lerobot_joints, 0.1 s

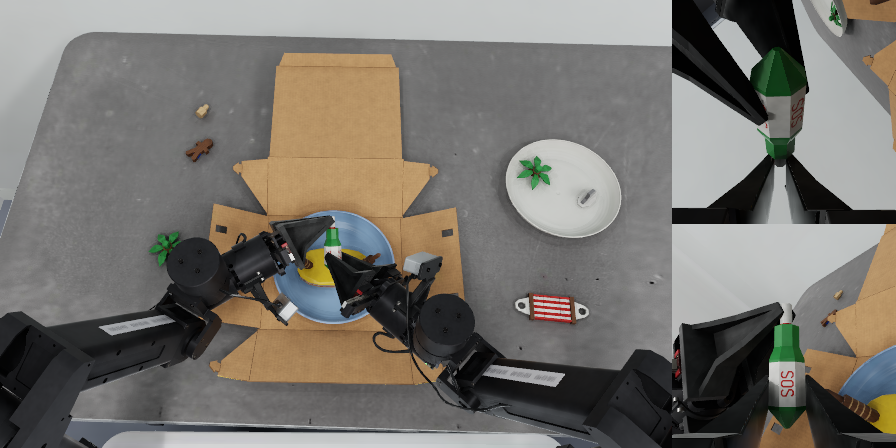R joints 46 89 23 63 -1 47, 290 -5 157, 69 72 -6, 46 -50 -74, 22. L joints -30 96 33 66 29 125, 334 11 185, 52 -86 3, 50 28 -82, 7. Camera -1 -2 848, 45 0 -89, 0 -100 0
{"right_j1.pos": 46.3, "right_j2.pos": 89.0, "right_j3.pos": 23.4, "right_j4.pos": 62.9, "right_j5.pos": -0.8, "right_j6.pos": 46.5, "right_grip.pos": 25, "left_j1.pos": -30.1, "left_j2.pos": 95.8, "left_j3.pos": 32.8, "left_j4.pos": 65.6, "left_j5.pos": 28.7, "left_j6.pos": 124.8, "left_grip.pos": 8}

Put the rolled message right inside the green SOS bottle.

{"right_j1.pos": 46.3, "right_j2.pos": 89.0, "right_j3.pos": 23.4, "right_j4.pos": 63.0, "right_j5.pos": -0.8, "right_j6.pos": 46.5, "right_grip.pos": 0, "left_j1.pos": -30.0, "left_j2.pos": 95.6, "left_j3.pos": 33.1, "left_j4.pos": 66.5, "left_j5.pos": 29.2, "left_j6.pos": 124.3, "left_grip.pos": 0}
